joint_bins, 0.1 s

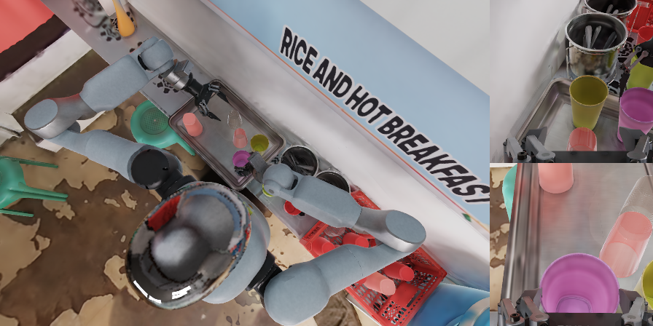R joints 13 68 -79 125 88 -40 23, 232 147 132, 4 58 -82, 100 -7 0, 77. L joints 146 -25 -108 -118 -43 21 71, 301 304 268, 25 -67 -70, -93 -36 2, 78. Camera 67 -34 1142, 16 16 -98, 69 -73 -1

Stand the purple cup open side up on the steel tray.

133 130 123 127 131 135 128 178 134 127 124 127 126 126 125 195
